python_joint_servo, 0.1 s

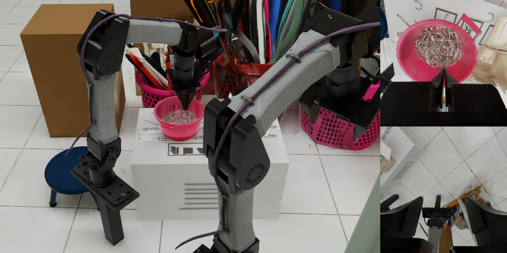R joints -11 85 110 -87 -5 -10, 274 -261 307, 49 0 -87, 2 -100 1, 87. L joints -3 97 77 -62 -14 -62, 317 214 104, 14 24 -96, 86 -50 0, 2. Camera -389 -486 806, 57 54 -62, 69 -72 0
right.servo_j([-0.184, 1.476, 1.919, -1.511, -0.091, -0.181])
right.gripper.move(0.087)
left.servo_j([-0.054, 1.688, 1.336, -1.090, -0.247, -1.083])
left.gripper.move(0.002)

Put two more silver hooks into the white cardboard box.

left.servo_j([-0.075, 1.692, 1.435, -1.201, -0.245, -1.077])
left.gripper.move(0.000)
